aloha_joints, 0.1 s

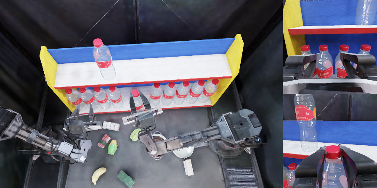R joints 12 15 -6 -103 89 100, 119 17 405, 94 26 20, 26 -96 0, 18. L joints -25 -11 43 74 112 -124, 114 247 286, 100 4 -1, 4 -100 -2, 45. Camera -169 -8 1038, 41 0 -91, -3 -100 -1
[-0.435, -0.199, 0.745, 1.297, 1.962, -2.161, 0.70, 0.207, 0.262, -0.101, -1.802, 1.548, 1.751, 0.29]

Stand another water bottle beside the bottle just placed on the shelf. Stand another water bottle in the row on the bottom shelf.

[-0.435, -0.199, 0.745, 1.297, 1.962, -2.161, 0.71, 0.216, 0.325, -0.127, -1.807, 1.663, 1.803, 0.00]
